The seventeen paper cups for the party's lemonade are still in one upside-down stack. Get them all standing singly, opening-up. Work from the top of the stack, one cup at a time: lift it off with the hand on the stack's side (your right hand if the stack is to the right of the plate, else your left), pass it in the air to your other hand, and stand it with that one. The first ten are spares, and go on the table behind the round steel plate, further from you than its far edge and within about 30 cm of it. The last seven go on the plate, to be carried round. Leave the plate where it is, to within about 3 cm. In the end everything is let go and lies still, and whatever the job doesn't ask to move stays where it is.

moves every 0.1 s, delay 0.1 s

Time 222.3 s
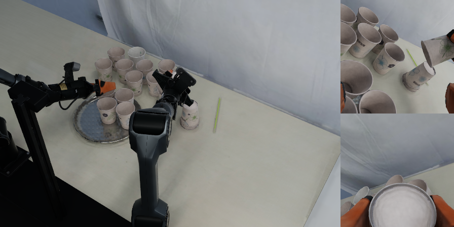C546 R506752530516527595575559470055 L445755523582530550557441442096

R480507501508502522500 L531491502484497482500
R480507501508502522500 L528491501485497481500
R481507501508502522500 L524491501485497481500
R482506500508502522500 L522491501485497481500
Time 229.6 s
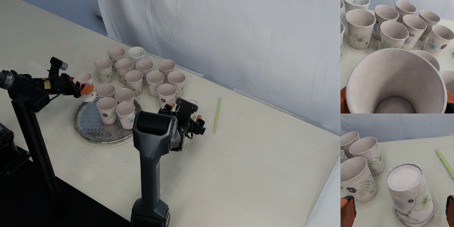C546 R514775510521539590592524468092 L425765536574543551564476427066

R503502503494499484500 L495509497510502513500
R503502503494498484500 L495510497511503514500
R503502504495499486500 L495510497509502512500
R502500504498500492500 L496508496504501507500
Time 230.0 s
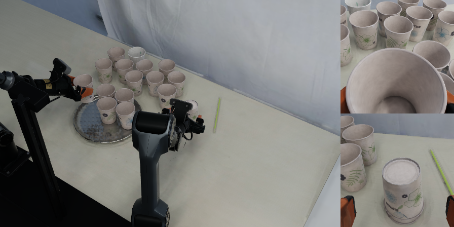C546 R514776510525541587595507469092 L425767536570546554564493423066

R502498504499500496500 L497507496501500504500
R502497504 L497507496
R501496504 L497507496
R501496504 L497506496
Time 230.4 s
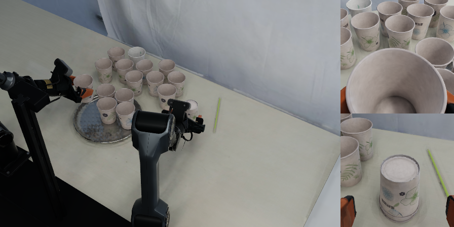C546 R514778510527543586595499470092 L425767536569547556563501422066

R501496504 L497506496
R501496503 L497506496
R501498502 L498504497
L499501499
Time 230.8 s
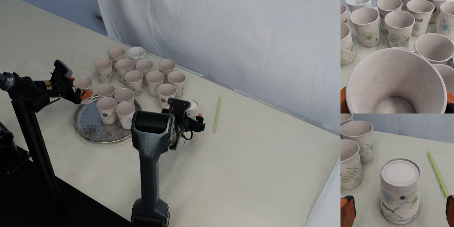C546 R514777510527542587595499470092 L424769535568548555563500422066

hold
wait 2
R502502505 L501506501
R503503511 L502513502
R506506521 L503527503
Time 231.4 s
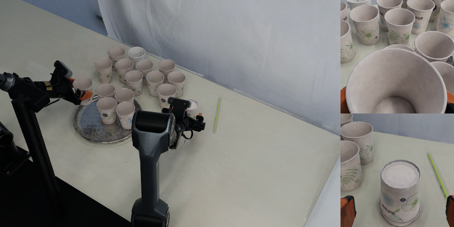C546 R514777512527542587595499470092 L424770535568549555563500422066

R509509528 L505536505501500498500
R509508525 L505531505
R510509524 L505529505502500497500
R511510524 L504529504502500498500
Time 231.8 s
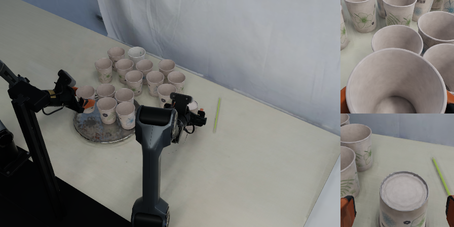C546 R516780520527542587595500470092 L425781535568549554563499422066

R509509520501500500490 L502525503
R507507514501500500490 L501518502
R505503508501500500484 L501509501
R504500504501500500489 L500505501
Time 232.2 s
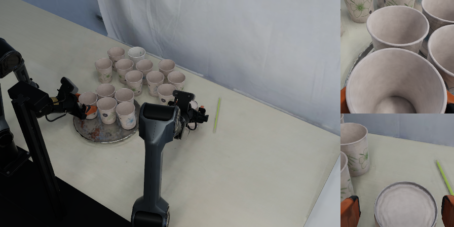C546 R518783526527542587595500470080 L426789536569548555563499422066

R504498502501500500472 L499503500501499499514
R503498500501501500476 L499503500500499500508
R503498500501501500488 L499503499
R503498500500501499494
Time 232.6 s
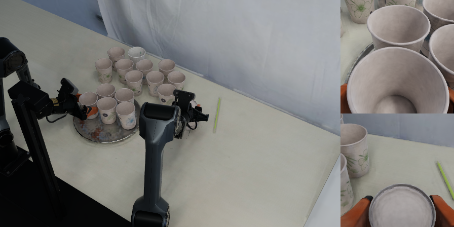C546 R518783527527542587596500470055 L426790536569547555563499422075

R503498500500500499494
R502498500500500500494
R502499499500500500504
R502491499 L495497497
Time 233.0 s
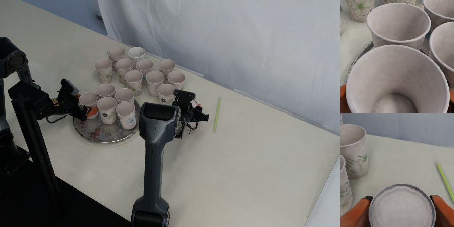C546 R519783527527542587595500470055 L426790536568547555563499423075

R501482500 L491494493
R500469500 L486488489500500500508
R500458500 L484484487501501499508
R500454500 L483485486
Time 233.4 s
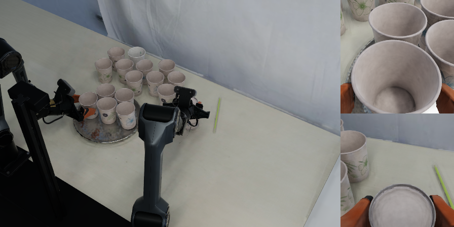C546 R519778527527543586595500470055 L423788533568547556563499423080

R500451499 L487482489500501500515
R500449498 L492477492499500501515
R499459498501501502500 L498469496497500499507
R498471499502501504500 L502464498495499498500
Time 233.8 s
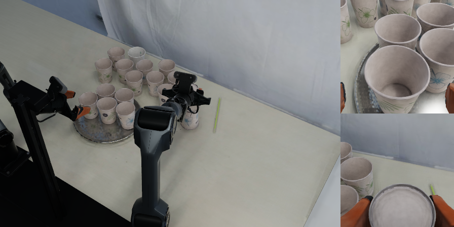C546 R519762528527542587596500470055 L419781530569546556563500422096

R498484499502501504500 L505469500496499497500
R494492500503501508500 L509467501494498494500
R491495501505501512500 L512462501491498490500
R490496502506501513500 L513462500491498490500
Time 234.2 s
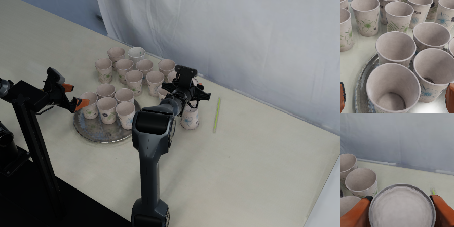C546 R518757528526541587595505469055 L419772530569546555564495424096

R489496502507501514500 L519465500490497489500
R488497502508502515500 L525467500489496488500
R488498501507501513500 L525470500490497489500
R487499501507501514500 L531477500489496487500
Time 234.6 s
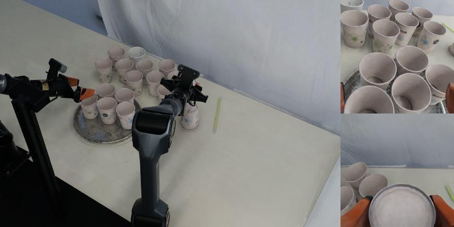C546 R516757529522539589591524466055 L426760529574543551564477427096

R486500502508501515500 L537486500488496487500
R486500502507501514500 L535491501490496489500
R485501502507501515500 L538491501491496487500
R484503502507501516500 L542490501490496485500
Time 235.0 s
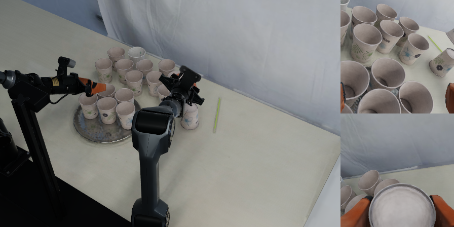C546 R513755529519535592585541466055 L437758528577541549563459434096

R486504501506500513500 L535490501492496487500
R486504502507500515500 L534490501490496485500
R484504502508501517500 L535490500488496483500
R482504502509501520500 L536490500486495481500
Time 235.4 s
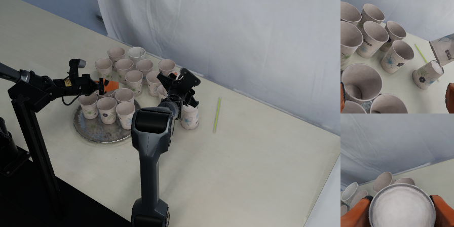C546 R509756530516531594576557468055 L448758528580535548559444442096

R482504502509502521500 L534490500485495480500
R482503502510502522500 L530490501485495480500
R482503502510502522500 L527490500484495480500
R483502502510502522500 L524490500484495480500
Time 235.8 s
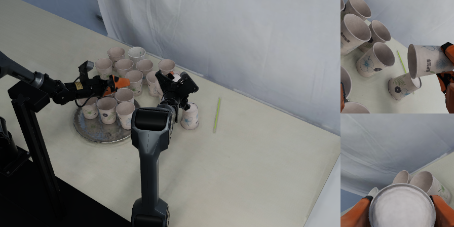C546 R504756532512524596559576473055 L458758527584528547550425456096

R483502502510502522500 L522490500484495480500
R484502502510503523500 L519490501485496479500
R485502501509503522500 L516490501486496480500
R490503500506502515500 L511490501490497485500
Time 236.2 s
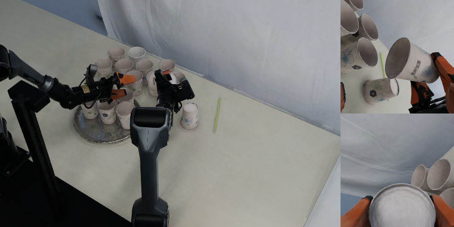C546 R500756533511516598538590481055 L464758527586519548535410473096

R491503499507501515500 L511490501490497485500
R491503499508502517500 L511490501488497484500
R492502499506501514500 L509491501491498487500
R492502499506501515500 L509491501490497486500
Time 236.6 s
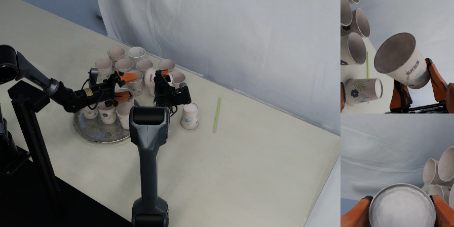C546 R497756534512510599521597487055 L467758527586513549522404486096

R492502499507502517500 L509491501488497484500
R492503499507502517500 L509491501488497484500
R493503498506502514500 L509491501490497486500
R495503498504501509500 L507491501494498491500
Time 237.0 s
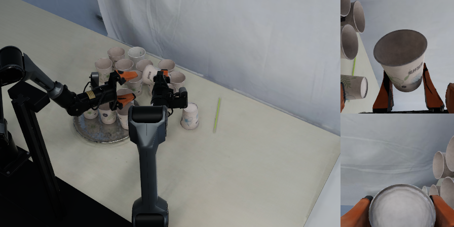C546 R495756534513505599503600494055 L469758527585507552509400499096

R496502497502500504500 L505491500497499494500
R497503497 L504492501499500496500
R498503497 L504493500
R498503497 L504493500
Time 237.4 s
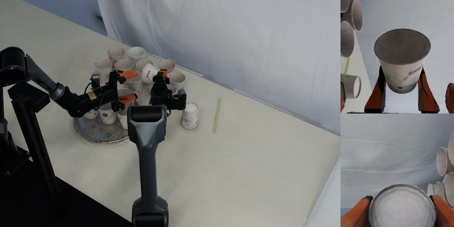C546 R494756534513504599498600497055 L469757527585505553504400503096

R498503497 L504493500
R498502498 L503494500
R498501499 L502496500
L501498500
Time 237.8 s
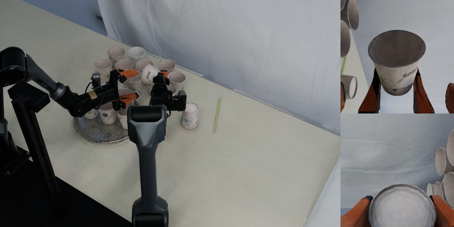C546 R495757534513504599498600497055 L470756527585504553502400503096

hold
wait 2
L505500504
L511500509
L521501517
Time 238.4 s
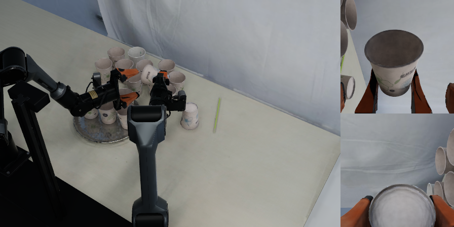C546 R494757534513503599498600497055 L471755528585502553501400503096

L528504524
L522506520
L520507517
L521507516
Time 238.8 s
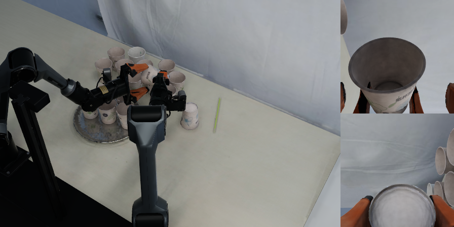C546 R494757534513503599498600497055 L479755534585501553500400502096

L518506514500500503486
L513505511500500502486
L506505506500500503471
L502505504500500503477
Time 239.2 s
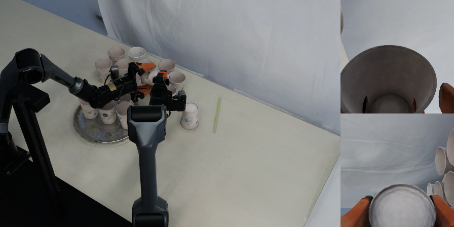C546 R494756534513503599497600497055 L485756537585502553500400503077

L500503502500500502489
L500501502501500501495
L500501502501500501495
L500501502501500501495
R500501500499500500538 L500501502501500501505
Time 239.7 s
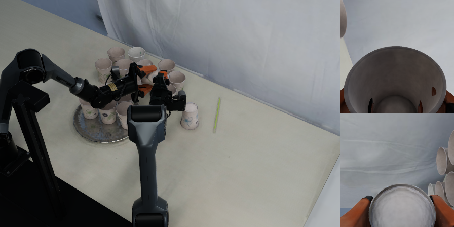C546 R494756534514503599497600497055 L485756538585503552501400504066

R500501499499500500538 L499501502
R501501492499499497525 L494501504502500503500
R501500484498499495506 L488502505503501505500
R503498476496498489500 L475503500507502510500
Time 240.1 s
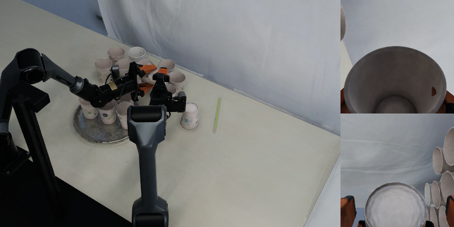C546 R494758532513505599498600495091 L485756539585503553502400502066

R507494471495498484500 L464503494511503514500
R512494470493497480500 L461503483514504516500
R515496471492497479500 L462503475515504517500
R512497481495498485500 L474502478510503512500
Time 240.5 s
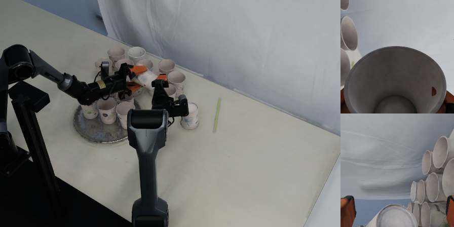C546 R496758523511510599515598488092 L474756537586509551516402489066

R516497485495498485500 L475503476510503512500
R522497487494498483500 L473504471511503514500
R519497490495498486500 L478504476508502511500
R520501489494498485500 L476505476509502512500
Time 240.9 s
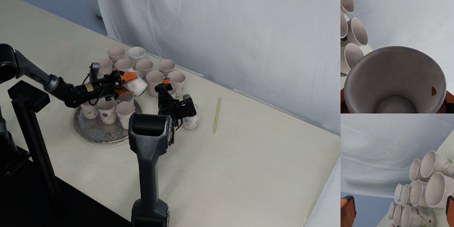C546 R502757518511515598532593482092 L466756530586514548529408475066

R522503488493497483500 L472505474510503513500
R518502490494498487500 L476505478508502511500
R516510491494498485500 L477508478509502513500
R515518492493497483500 L475510477511502515500
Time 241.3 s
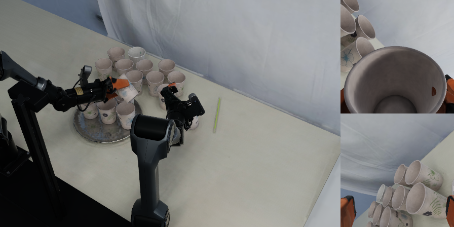C546 R508759514511521597547585476092 L459756522586519547539416463066

R514524492491497479500 L474513476513503517500
R512526494491497478500 L475515478514503518500
R508525496491497478500 L478517482514503518500
R508523497491497478500 L481518484514503518500
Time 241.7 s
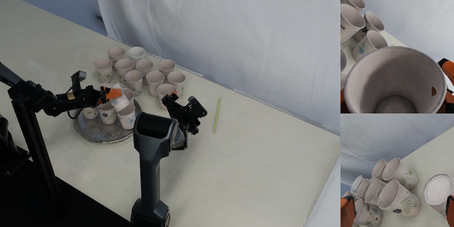C546 R511767512512528595566569471092 L453758515584526548551431449066

R507519498491497479500 L483518487514503518500
R506517499491498479500 L485517489514503518500
R504516499491498479500 L487516491514503518500
R503514500491498480500 L488515493513503518500
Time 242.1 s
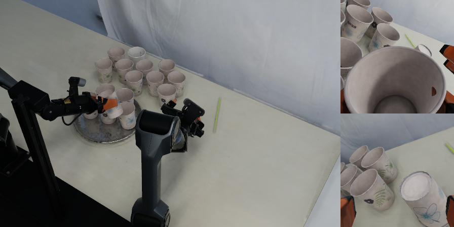C546 R513773511516535593582548468092 L449762511580533549560452435066

R503508500494499486500 L490511495509502513500
R503507501494499486500 L492510495509503513500
R502506501493498484500 L493509495510503514500
R502504502495499487500 L494507495508503511500
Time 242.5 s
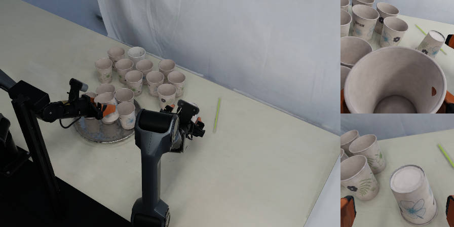C546 R513777510520539590590529468092 L447765510576539552563472428066

R502503503495499486500 L496506496509502511500
R503503503494498484500 L497506496510503512500
R503502503494498484500 L498506497511503512500
R503502503495499486500 L497507499509502511500
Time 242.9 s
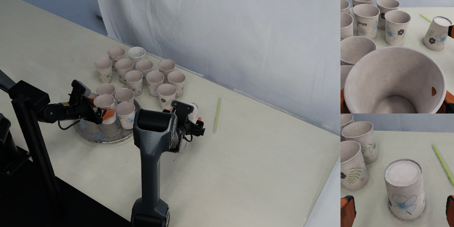C546 R513779510524543587595510469092 L446767509573543553563490423066

R503500504498500492500 L498505500505500507500
R503499504500500497500 L498503500502499503500
R502497504 L499502500
R502496504 L499502499
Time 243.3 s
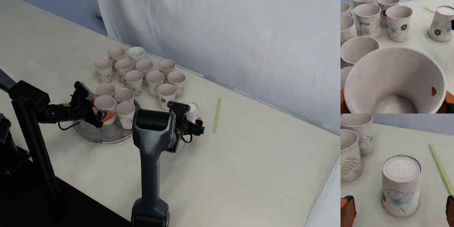C546 R513781510527544586596499470092 L446768509570545555562500421066

R502496504 L499502499
R502496504 L499501499
R502497503
R502498502
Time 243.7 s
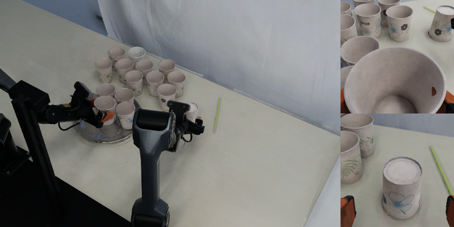C546 R513780510527543586596499471092 L445768509570545556562501422066

R501499501
hold
hold
hold
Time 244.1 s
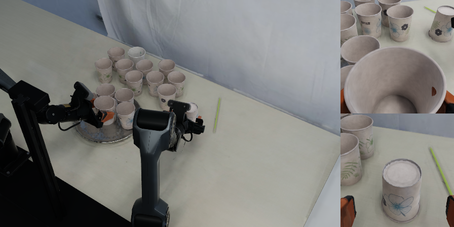C546 R514780511527543586596500470092 L445768509570545556563500422066

R502501506 L500508500
R504503511 L500515501501500499500
R508506521 L501528501
R509509528 L500537501502501498500
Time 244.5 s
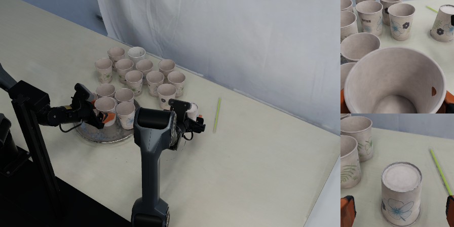C546 R515780513527542586595500470092 L446771509569545557564499423066

R508509525 L500534501
R508511524 L500532500
R508513524 L500532500501502498500
R506511521499500500490 L499528500
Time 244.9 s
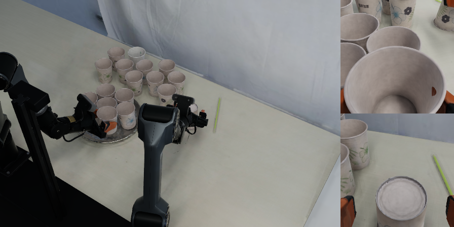C546 R518783522527542587595500470092 L446783510570543557564499423066

R504509515499500500490 L498521500
R502505508499500500484 L498511500
R501503503499500500489 L497505500
R500501500499500500472 L496502500501500501514
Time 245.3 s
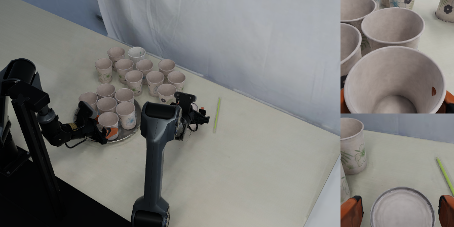C546 R519786527527542586595500470077 L447789510571542557563498423066

R500501499499500500476 L496502500501500502511
R500501499499500500488 L496502500501501502505
R500501500499500499495 L496502501
R500500500499500499495 L496502501
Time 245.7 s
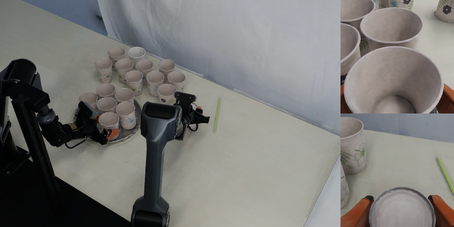C546 R519786527527543586595500470054 L447789510571541557563498422077

R500500500500500500495 L498501500
R500492499500500500505 L494498496
R500484499 L490494491
R500470499 L485489487500500500507
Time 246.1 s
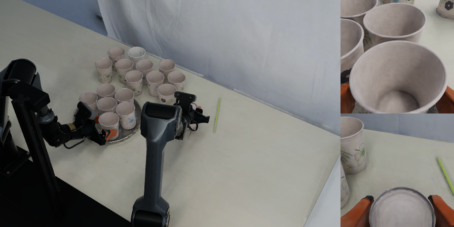C546 R519786527527544586596500470054 L445790509571543557563500422077

R501458500 L483485486500499499507
R501453501 L481485486
R501452500 L485484490499499500513
R501453499 L489482494499499501513
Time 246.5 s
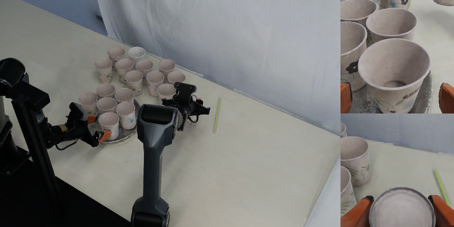C546 R519774528526544586596500471054 L440785504572541557562500422086

R501459499 L493484496499499501506
R500465499501501502500 L497479498497499500500
R498470499502501504500 L500472499495499498500
R492480498505502511500 L504467500490498492500
